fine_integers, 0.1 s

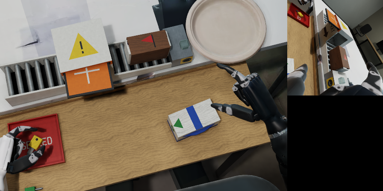R 428 -140 165, 44 87 -22, 66 -14 74, 90, tips -22 59 177, -19 165 182, -23 86 125, -40 84 125, -57 84 117. L 414 285 32, 32 -91 -25, 94 29 17, 39, tips 21 92 170, 22 154 175, 26 105 118, 46 107 114, 62 108 107. Camera 123 74 1121, 31 -5 -95, -17 -99 0
42799,-14010,16484,-12939,-19473,-18622,9000,-2229,5911,17698,-1911,16509,18222,-2252,8646,12480,-3961,8364,12476,-5742,8399,11673,41384,28543,3190,12187,14365,-7388,3891,2131,9214,16977,2207,15407,17511,2587,10476,11842,4636,10690,11390,6169,10820,10738

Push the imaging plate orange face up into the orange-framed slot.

42799,-14010,16484,-12939,-19473,-18622,9000,-2231,5909,17697,-1911,16508,18222,-2252,8646,12480,-3961,8364,12476,-5742,8399,11674,41286,29334,2222,12507,15963,-6161,4572,2132,9297,16965,2209,15373,17509,2587,10476,11842,4636,10690,11390,6169,10820,10738
